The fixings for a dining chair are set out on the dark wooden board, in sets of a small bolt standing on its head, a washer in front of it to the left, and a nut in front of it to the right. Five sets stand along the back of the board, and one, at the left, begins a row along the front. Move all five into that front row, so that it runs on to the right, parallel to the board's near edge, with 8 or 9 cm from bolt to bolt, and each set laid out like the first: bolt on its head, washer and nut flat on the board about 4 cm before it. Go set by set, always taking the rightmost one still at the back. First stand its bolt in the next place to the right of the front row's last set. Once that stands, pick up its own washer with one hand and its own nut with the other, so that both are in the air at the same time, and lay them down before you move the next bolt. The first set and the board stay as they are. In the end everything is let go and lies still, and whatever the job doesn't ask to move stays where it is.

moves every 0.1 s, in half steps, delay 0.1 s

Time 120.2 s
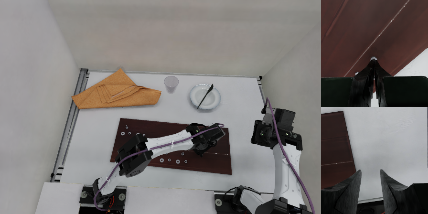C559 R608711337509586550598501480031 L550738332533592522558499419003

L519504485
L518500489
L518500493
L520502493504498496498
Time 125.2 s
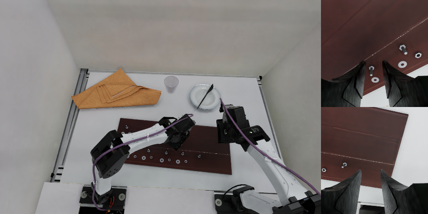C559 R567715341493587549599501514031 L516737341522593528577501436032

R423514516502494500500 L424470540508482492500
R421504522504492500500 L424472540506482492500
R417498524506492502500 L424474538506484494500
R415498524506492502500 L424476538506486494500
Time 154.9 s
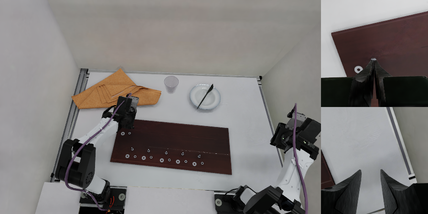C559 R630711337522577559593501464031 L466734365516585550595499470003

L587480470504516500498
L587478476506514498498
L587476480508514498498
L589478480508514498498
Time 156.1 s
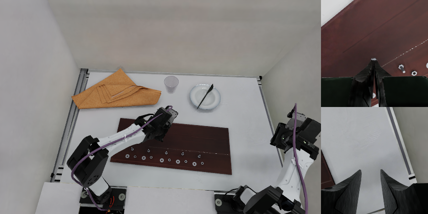C559 R630711337522577559593501464031 L507732350534585541578500437003

L591492476502514498498
L591492474502516498498
L591494472504516498498
L591494472502516500498
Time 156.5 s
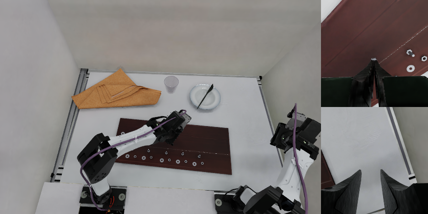C559 R630711337522577559593501464031 L520732346538585537570499429003

L593494472502516500498
L593494472502518500498
L591494470504518500498
L588496466502520500498
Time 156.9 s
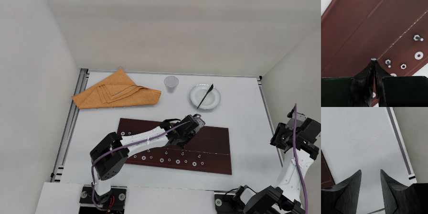C559 R630711337522577559593501464031 L534732341542585533562499422003

L590496466502520500498
L590496466502522500498
L588496466502524500498
L588496462502524500498
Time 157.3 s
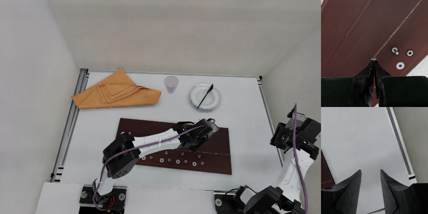C559 R630711337522577559593501464031 L548732337545584529554500416003

L590498460502526500498
L590498458500526500498
L588506456500526502498
L578512458500524502498
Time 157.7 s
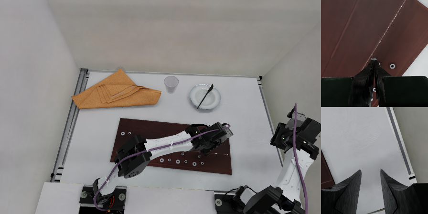C559 R630711337522577559593501464031 L562732333549584524544500410003

L556512465500520502498
L543520470500516504498
L535520476500512502498
L535520478500510500498
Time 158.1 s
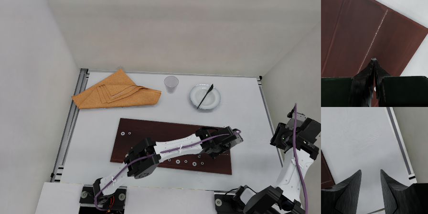C559 R630711337522577559593501464031 L570735330550584520537500407003

L531520479500510500498
L525518479500508498498
L521514483502508498498
L519512485502506496498
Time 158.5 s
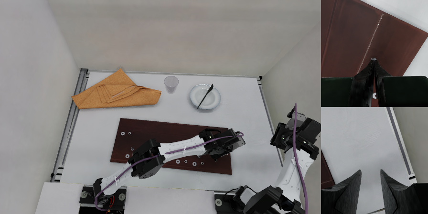C559 R630711337522577559593501464031 L572738329549585518534500406003

L519516487502506496498
L519520487502504496498
L519524487502504496498
L517522485
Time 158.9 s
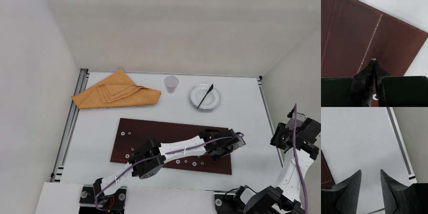C559 R630711337522577559593501464031 L572739329549585518534500406003

L515518485
L513516485
L513516485
L511516487
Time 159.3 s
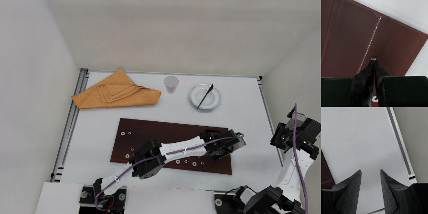C559 R630711337522577559593501464031 L573739329550585518534500406003

L511516487
L509514488
L508510492
L504504498
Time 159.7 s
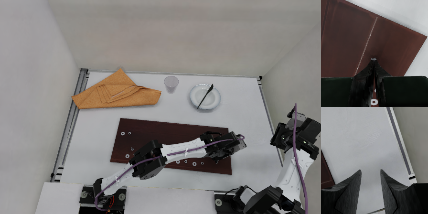C559 R630711337522577559593501464031 L574741327551584517532500405003

hold
L498498504
L498498504
L496498504
